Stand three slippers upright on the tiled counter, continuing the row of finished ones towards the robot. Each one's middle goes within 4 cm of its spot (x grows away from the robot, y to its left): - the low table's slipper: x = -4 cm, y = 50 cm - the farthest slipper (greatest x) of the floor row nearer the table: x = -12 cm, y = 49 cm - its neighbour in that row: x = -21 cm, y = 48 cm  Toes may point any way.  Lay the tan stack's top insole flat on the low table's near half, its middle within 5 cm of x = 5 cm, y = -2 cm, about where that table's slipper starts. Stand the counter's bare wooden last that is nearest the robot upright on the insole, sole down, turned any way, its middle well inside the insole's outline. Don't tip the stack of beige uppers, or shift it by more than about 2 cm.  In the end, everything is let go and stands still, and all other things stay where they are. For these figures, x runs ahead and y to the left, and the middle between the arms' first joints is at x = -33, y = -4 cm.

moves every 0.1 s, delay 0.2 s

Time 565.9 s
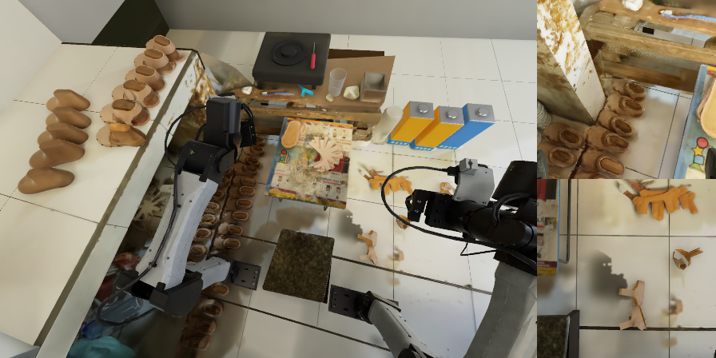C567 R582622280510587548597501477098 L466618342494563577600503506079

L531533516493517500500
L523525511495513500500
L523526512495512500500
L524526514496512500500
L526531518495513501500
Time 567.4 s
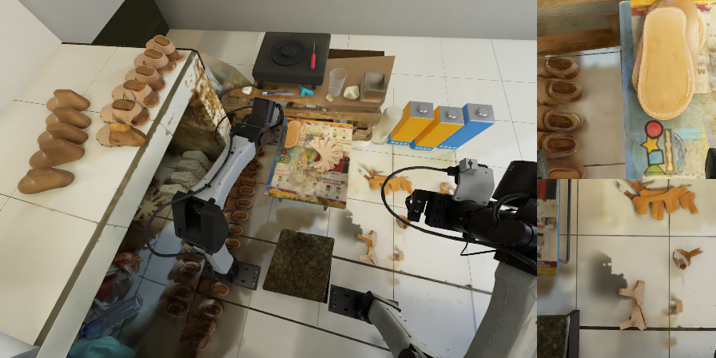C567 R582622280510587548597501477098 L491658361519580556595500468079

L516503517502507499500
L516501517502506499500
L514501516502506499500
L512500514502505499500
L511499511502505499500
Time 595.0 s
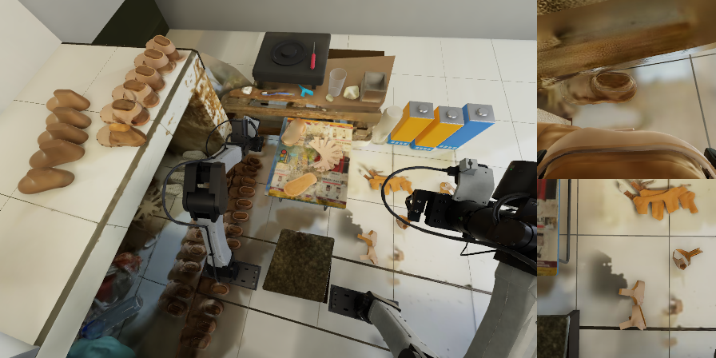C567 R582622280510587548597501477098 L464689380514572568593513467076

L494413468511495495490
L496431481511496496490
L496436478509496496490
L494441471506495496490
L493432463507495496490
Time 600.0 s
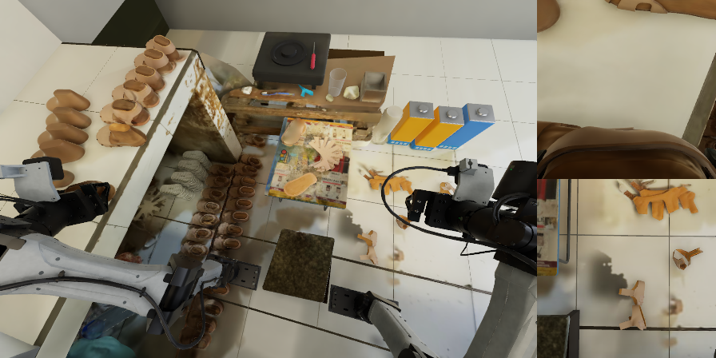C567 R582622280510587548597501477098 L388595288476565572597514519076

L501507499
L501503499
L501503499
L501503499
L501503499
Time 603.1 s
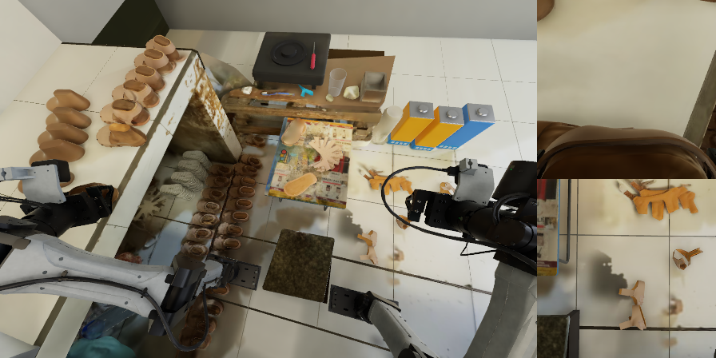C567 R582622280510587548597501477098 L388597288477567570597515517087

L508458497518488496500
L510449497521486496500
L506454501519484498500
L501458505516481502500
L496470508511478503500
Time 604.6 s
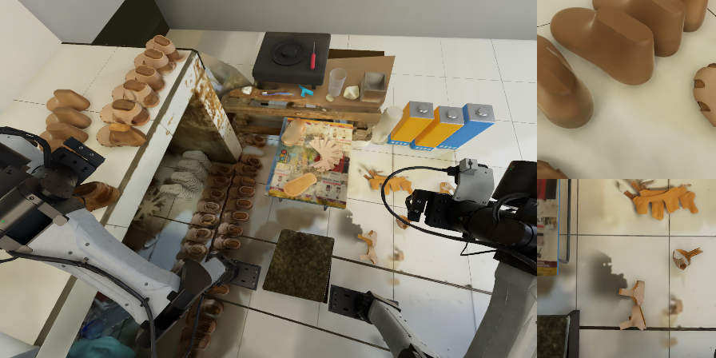C567 R582622280510587548597501477098 L375587301434553553563501578097

L483475491505477508500
L485474492505478508500
L487476496505480508500
L490481495504485507500
L492480494504486507500
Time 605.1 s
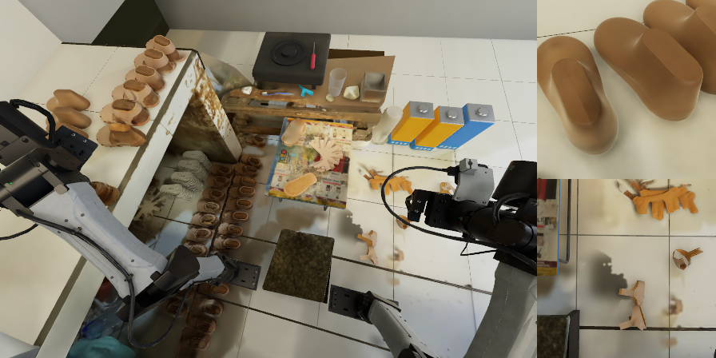C567 R582622280510587548597501477098 L366588304420552530537504593097

L494478493504487507500
L494478496504487507500
L493481497504488506500
L492481497504488506500
L494481496504489506500
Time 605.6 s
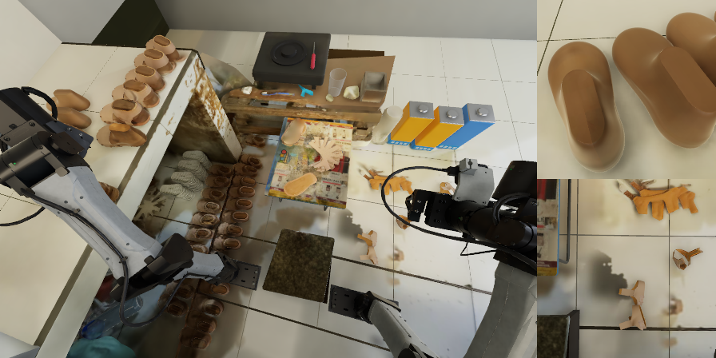C567 R582622280510587548597501477098 L363588305416551520526505597097

L497480495504492506500
L500481494504495506500
L501481493504497506500
L502481494504497505500
L502482494503498505500
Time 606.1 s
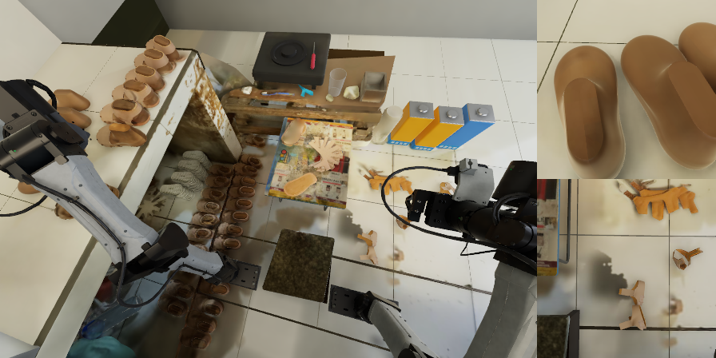C567 R582622280510587548597501477098 L361588306414550513518505598097

L502481494504498505500
L502483495503498505500
L502483495503498505500
L502483495503498505500
L502483495503498505500
L502483495503499505500
L502483495503499505500
L502483495503499505500
L502483495503499505500
L502483495503499505500
L502483495503499505500
L502483495503499505500
L502484495503499505500
L502485494502499504500
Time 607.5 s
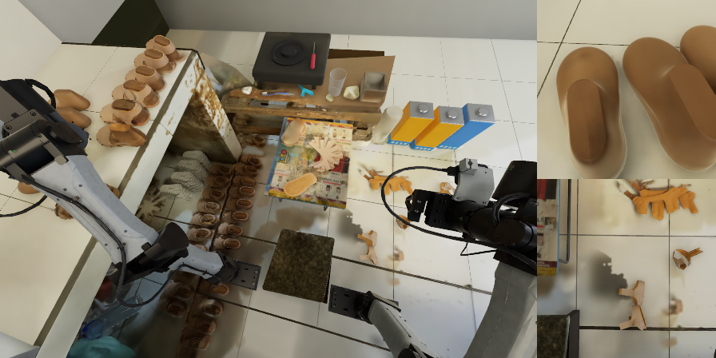C567 R582622280510587548597501477098 L361587306414549513517504599097

L503487494501499503500
L503487494501499503500
L503489495501499503500
L503492496
L502493496
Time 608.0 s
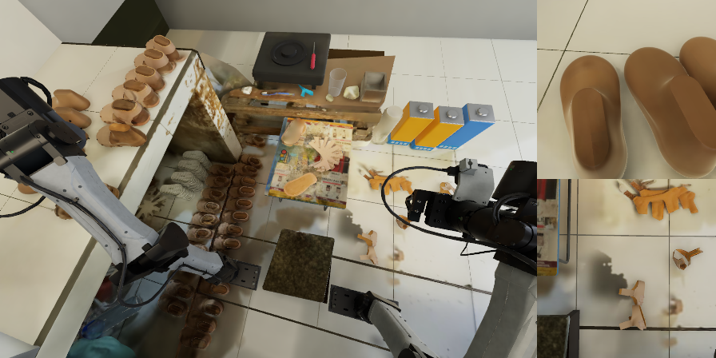C567 R582622280510587548597501477098 L360585305413547513516502599097

L502493496
L502493496
L498500486500494501475
L494508475500489500475
L486518476501489500487
L481519481502492501500
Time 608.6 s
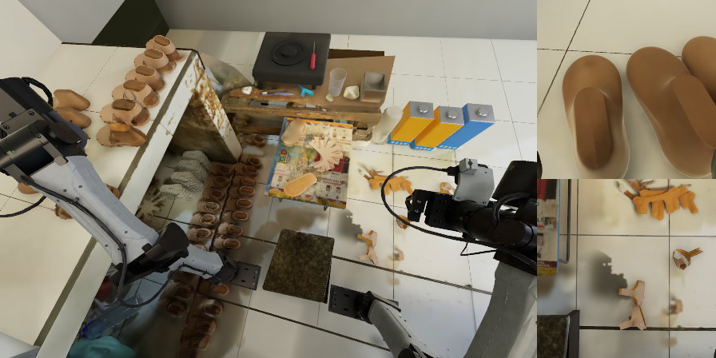C567 R582622280510587548597501477098 L360586305413548511514504599079

L481519485501495501500
L489512489
L491509493500499499500
L491505494
L490505494501500499500
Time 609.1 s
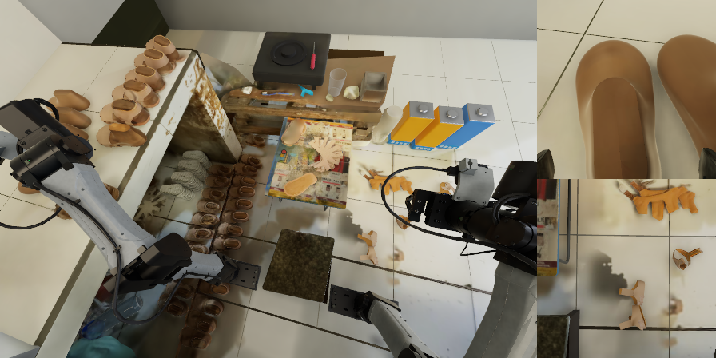C567 R582622280510587548597501477098 L354595301412548504506503600073

L491506495
L492504496
L492505497499501499500
L493506497
L492505497499501498500
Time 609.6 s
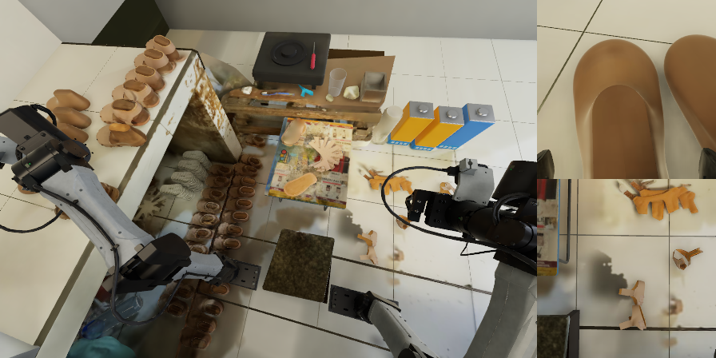C567 R582622280510587548597501477098 L350598300413549504505501600073

L492507498
L493505498
L494505499
L495505500
L495504500
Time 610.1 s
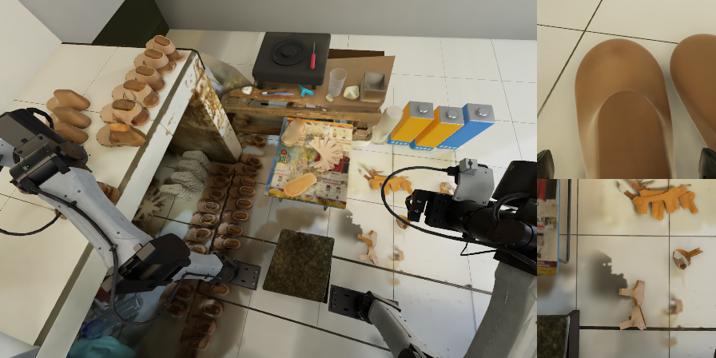C567 R582622280510587548597501477098 L349599299413549504505501600073

L495505500
L495504500
L495505500
L495504499
L495505500
L496505500
L495505499
L495505499
L495505499
L496504499
L496504499
L496504500
L497504500
L497504500
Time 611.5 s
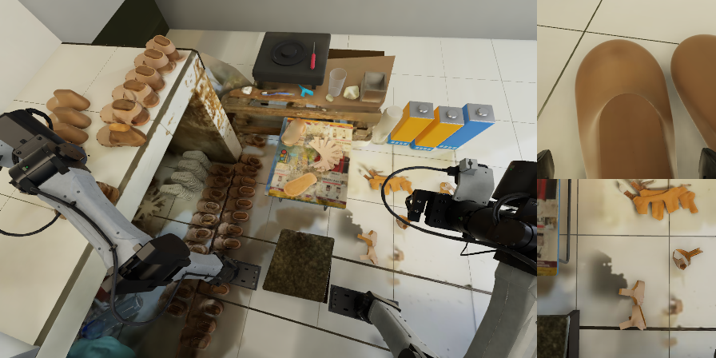C567 R582622280510587548597501477098 L348599299413550504506501600073

L496504500
L496504500
L497504500
L497504501
L497504501
L497504500
L497504500
L499502500500500500460
L500500500500500500460
L501500500500500500460
L501499499500500500460
L501500499500500500460
L501500499500500500460
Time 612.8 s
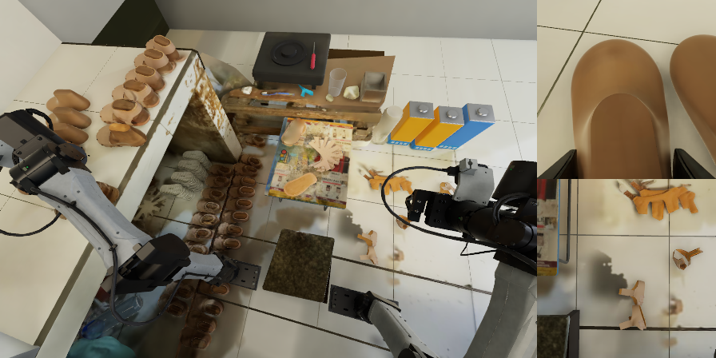C567 R582622280510587548597501477098 L348599299413549504506501600047

L501487498500500502490
L502474498500500505490
L506450497500502510490
L510429496500503514490
L524436497500506513490
L535452501500510510490
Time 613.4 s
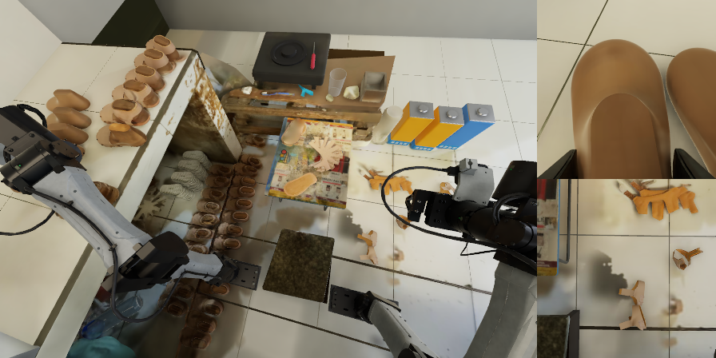C567 R582622280510587548597501477098 L348593299412547506507501600047

L542470503499513506490
L534475498500510505490
L537479497501511504490
L541486501500512502490
L547490506500515501490
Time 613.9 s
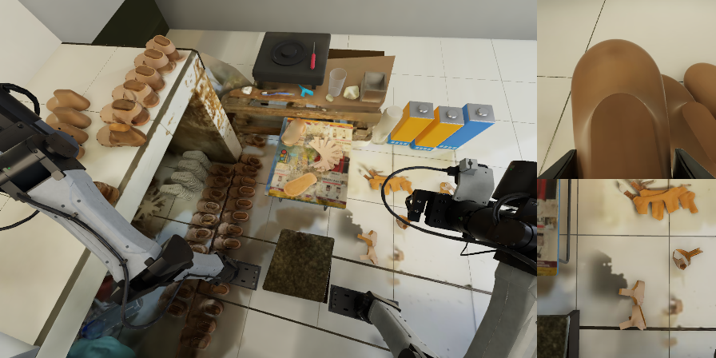C567 R582622280510587548597501477098 L360579301409539517520502598047

L538490503501512501490
L538490501501512501490
L541491502501513501490
L547492504500516501490
L537491501501512501490
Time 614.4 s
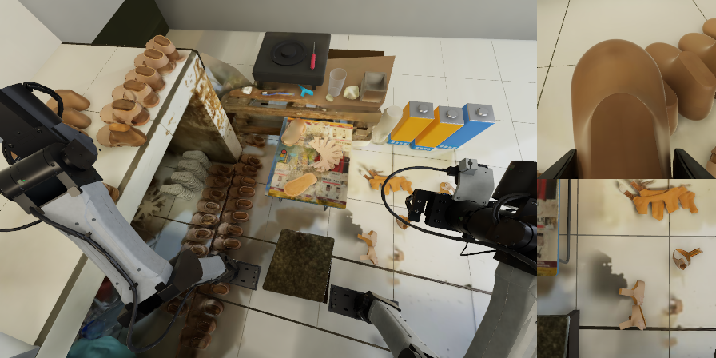C567 R582622280510587548597501477098 L375577305414539532536503593047

L536492500501512501490
L539494502501513500490
L545496504500515500490
L533494500501511500490
L532497499502511500490
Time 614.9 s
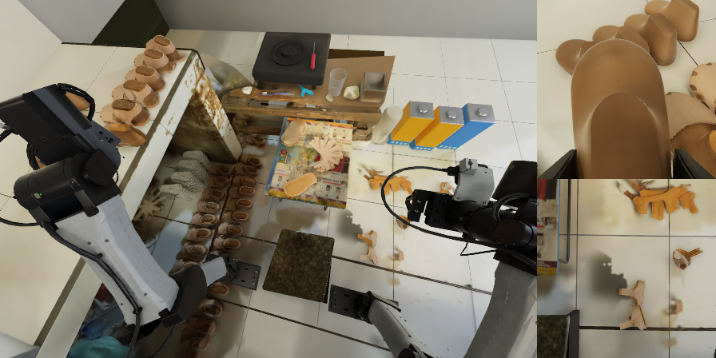C567 R582622280510587548597501477098 L392577309422540548554504584047

L535499500502513500490
L541501502502515500490
L542502501502516499490
L542504502502516499490
L539504502502515499490
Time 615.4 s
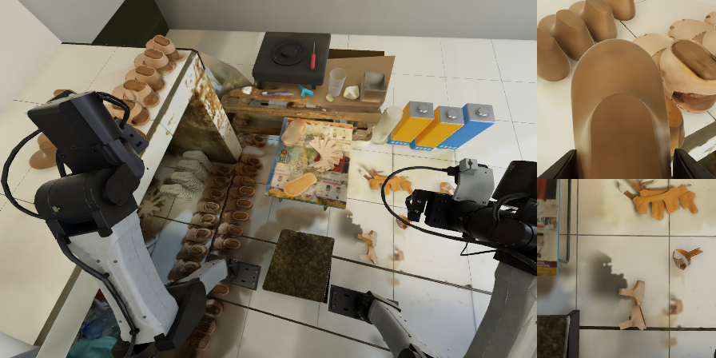C567 R582622280510587548597501477098 L410579312435542564571505570047

L538507502502516499490
L538509503502517498490
L535509502502516498490
L536510502502517498490
L538513503501518499490
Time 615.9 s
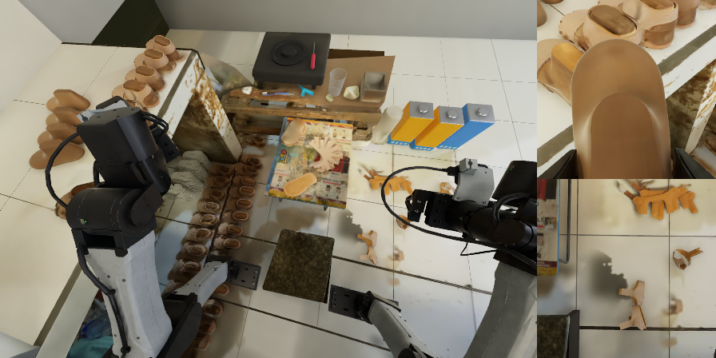C567 R582622280510587548597501477098 L425584314450544575585505553047

L536512502500517499490
L536512502500518499490
L537512503501518499490
L535512502501518499490
L536513502500518499490
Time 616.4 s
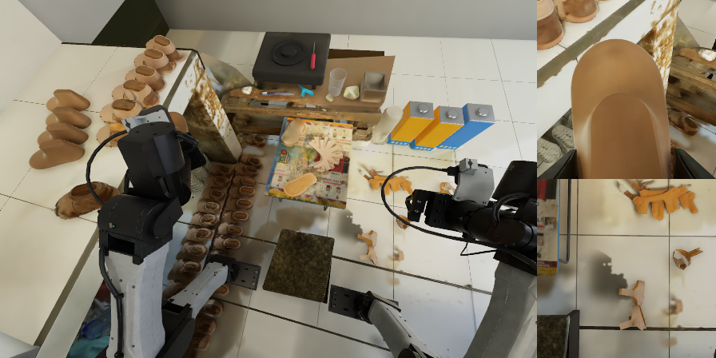C567 R582622280510587548597501477098 L441593316471546584595504530047

L538514502500519500490
L536512501500518499490
L535515501500519499490
L536516500501520499490
L534515499501520499490
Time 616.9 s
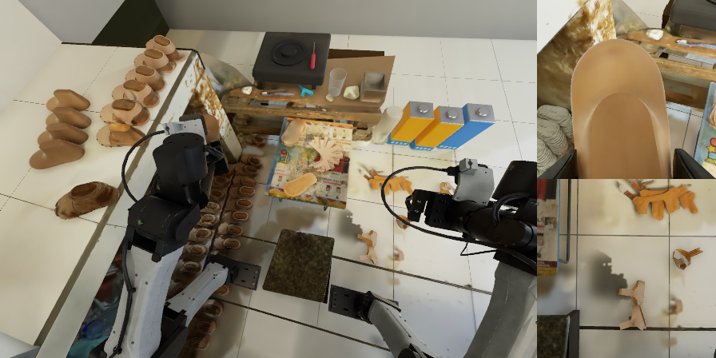C567 R582622280510587548597501477098 L454601318490548587599503510047

L535517498500521500490
L535519498501521499490
L534518497501520499490
L533520495501521500490
L534521495501522499490
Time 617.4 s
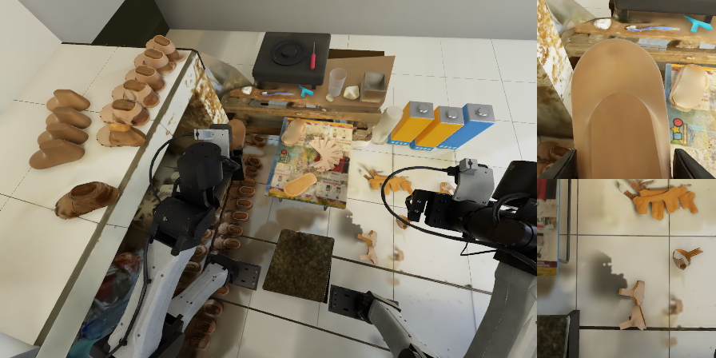C567 R582622280510587548597501477098 L467611319510550586599502487047

L531520494501521499490
L532522494501522499490
L532523493502523499490
L530522492502522499490
L530524491502522499490
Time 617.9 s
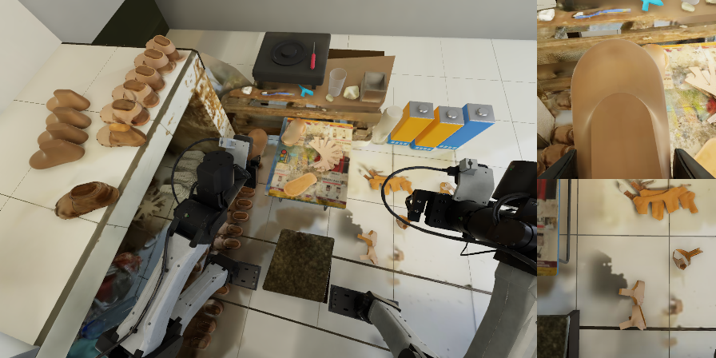C567 R582622280510587548597501477098 L479625319532551580593501463047

L530524492502522499490
L528524492502522499490
L529526492502522499490
L530529492501523499490
L529529492500522500490
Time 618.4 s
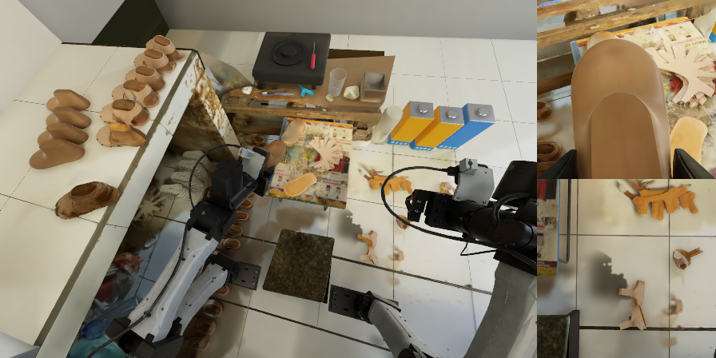C567 R582622280510587548597501477098 L489638317550550571581501442047

L529530491501523500490
L530529492502523499490
L528528491501523499490
L528529490500523499490
L528529490501523498490
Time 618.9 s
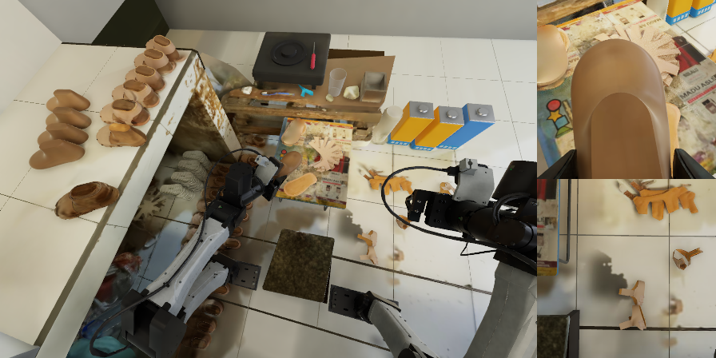C567 R582622280510587548597501477098 L498654316565551556565500424047

L528528491501523498490
L524532491501520499490
L521533492501518498490
L518534492501516498490
L515526491500514498490
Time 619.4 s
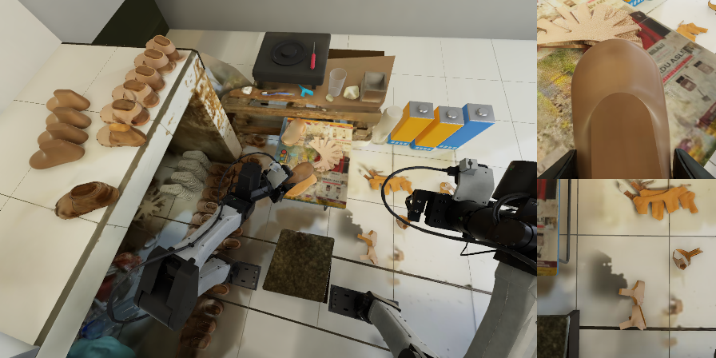C567 R582622280510587548597501477098 L505667315575551542549500413047

L511522493501511498490
L509516495502508497490
L506517496501507498490
L504516495499506499490
L505511496500505498490
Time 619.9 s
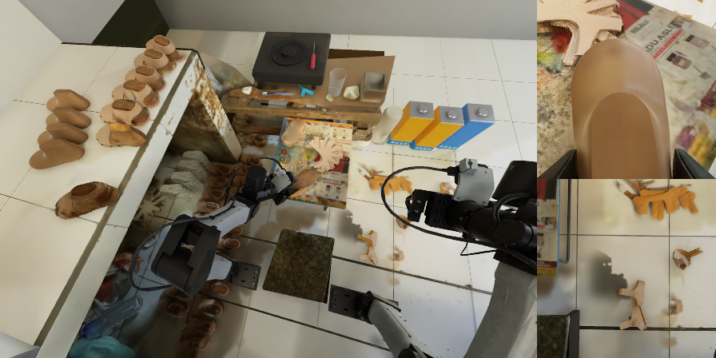C567 R582622280510587548597501477098 L508680314579551534539500408047

L505506497501505498490
L505506497501504498490
L505505497501504498490
L504506497500504498490
L504506497500504498490
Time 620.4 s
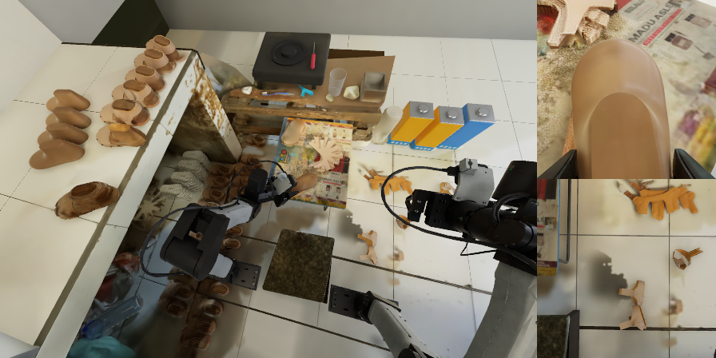C567 R582622280510587548597501477098 L509686314580551533538500407047

L504505497500504498490
L503504496499503499490
L502504495498503499490
L502504495498503499490
L502504495498503499490
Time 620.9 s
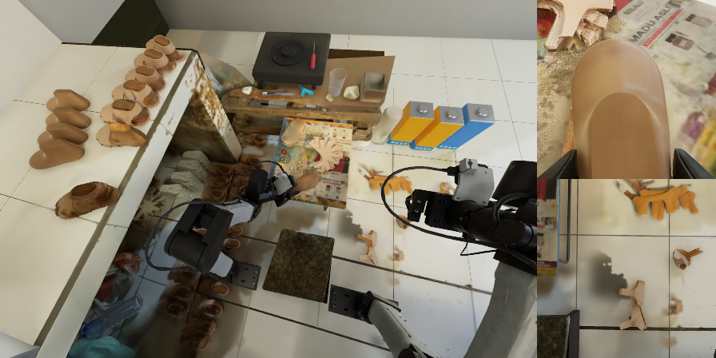C567 R582622280510587548597501477098 L509686315581549533536502407047

L502504495498503499490
L501504495498502499490
L501504495498502499490
L501504495498502500490
L501504495498502500490
L501503496498502500490
L501503495498502500490
